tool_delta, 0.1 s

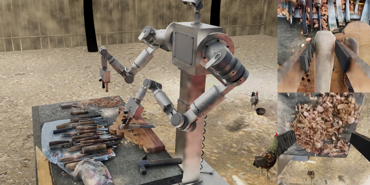R -271 789 2248, 0 100 -3, -36 2 93, 96. L -86 821 1655, -46 87 -15, -31 0 95, 35. Camera 908, 0 34 94, 100 0 0

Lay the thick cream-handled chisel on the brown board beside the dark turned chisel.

L495500510500500500465
